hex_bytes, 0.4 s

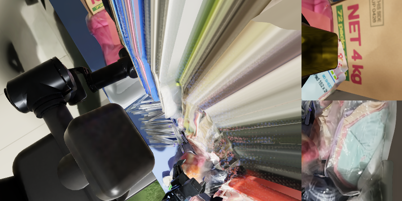R 183 939 -116, 61 59 54, 67 -1 -74, 107. L -60 923 523, -33 39 86, 93 0 36, 72. Camera 1087, 0 98 18, 100 0 0

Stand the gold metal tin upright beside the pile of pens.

80080080080080080000080E4EC7504DF86A9286C5
